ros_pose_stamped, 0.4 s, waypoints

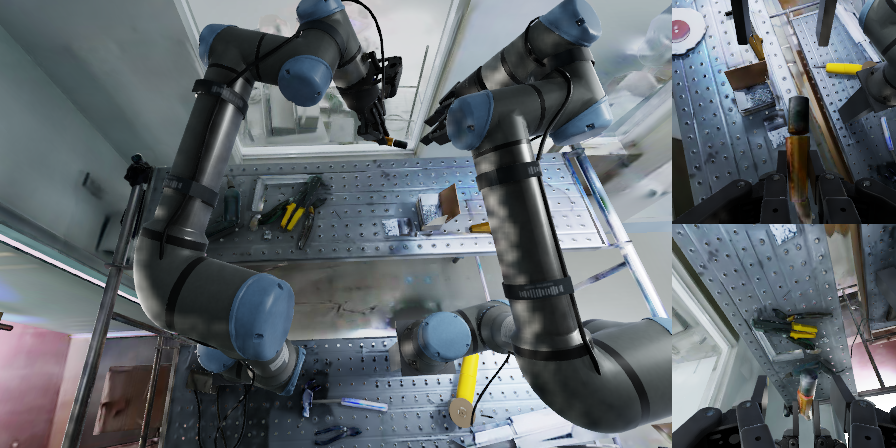R 389 -229 973, 17 44 -88, -94 33 -2, 50. L 409 -135 937, -14 -45 -88, -95 30 0, 18. Camera -117 -4 1531, 46 -2 -89, -4 -100 0
right_pose: {position: {x: 0.3891, y: -0.2291, z: 0.9729}, orientation: {x: -0.563, y: 0.790, z: 0.131, w: 0.203}}
right_gripper: {position: 0.0495}
left_pose: {position: {x: 0.4091, y: -0.1347, z: 0.9374}, orientation: {x: 0.573, y: -0.783, z: 0.144, w: 0.194}}
left_gripper: {position: 0.0182}

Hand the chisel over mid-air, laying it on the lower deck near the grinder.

right_pose: {position: {x: 0.3876, y: -0.2225, z: 0.9759}, orientation: {x: -0.567, y: 0.787, z: 0.128, w: 0.204}}
right_gripper: {position: 0.0498}
left_pose: {position: {x: 0.4084, y: -0.1414, z: 0.9420}, orientation: {x: 0.568, y: -0.787, z: 0.140, w: 0.196}}
left_gripper: {position: 0.0012}
